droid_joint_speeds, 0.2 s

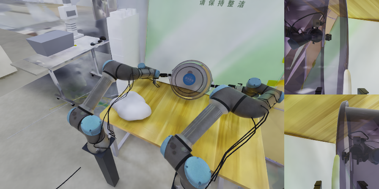R joints 61 -28 39 -41 -22 241, 816 -330 163, 17 97 -19, -81 25 53, 50. L joints 81 -29 53 -46 -203 -235, 835 59 161, 22 -96 14, 81 10 -58, 50. Camera -330 -189 886, 69 33 -64, 43 -90 -1

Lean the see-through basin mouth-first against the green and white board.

[-0.07, 0.06, -0.15, 0.17, -0.06, -0.09, 0.42, 0.08, -0.03, 0.05, -0.09, 0.07, -0.07, 0.43]
